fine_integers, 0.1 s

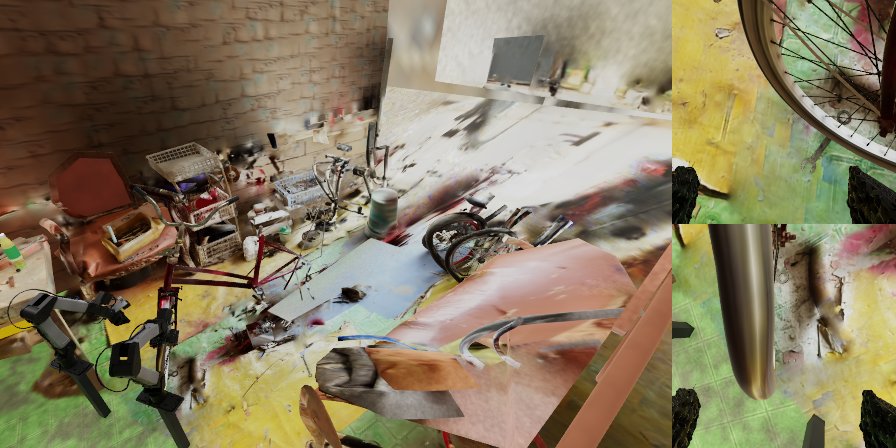R 224 -149 -207, 24 38 -89, 51 -83 -21, 82. L 321 252 -285, 52 -16 -84, -36 -93 -5, 74. Camera -577 -1343 1269, 79 27 -55, 32 -95 0
22409,-14899,-20739,-26978,-6950,-4856,8162,32077,25200,-28476,29058,-5688,8651,7447

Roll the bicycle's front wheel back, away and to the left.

23304,-11357,-24909,-26271,-7201,-5109,7588,33830,23271,-34496,27827,-7994,10163,6974
